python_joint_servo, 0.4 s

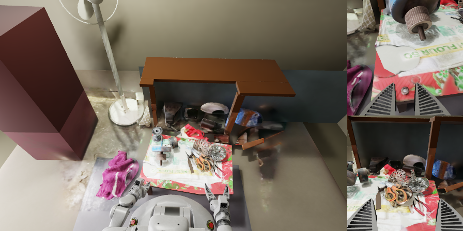R joints -127 3 8 -163 4 -18 5, 339 -266 214, 93 -2 -37, -1 -100 2, 119. L joints 85 17 -3 -143 -13 62 -5, 417 199 23, 68 -19 -71, -26 -97 0, 38. Camera -87 -20 1337, 66 3 -75, 4 -100 0
right.servo_j([-2.223, 0.061, 0.148, -2.853, 0.079, -0.313, 0.092])
right.gripper.move(0.119)
left.servo_j([1.479, 0.304, -0.053, -2.494, -0.230, 1.081, -0.087])
left.gripper.move(0.038)

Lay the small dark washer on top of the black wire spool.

left.servo_j([1.473, 0.306, -0.046, -2.470, -0.227, 1.061, -0.087])
left.gripper.move(0.032)
